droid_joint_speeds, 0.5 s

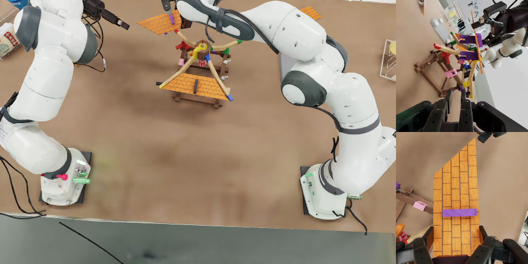R joints 45 46 6 -50 -5 110 -61, 545 91 298, 15 18 -97, 91 36 20, 75. L joints -38 53 58 -95 -90 52 82, 542 318 239, -38 -90 -22, -49 0 87, 18. Camera -262 -6 1205, 35 0 -94, 5 -100 2

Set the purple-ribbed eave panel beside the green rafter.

[-0.39, -0.16, 0.08, -0.21, 0.48, -0.35, 0.28, 0.59, 0.00, 0.00, 0.00, 0.00, 0.00, 0.00, 0.00, 0.79]
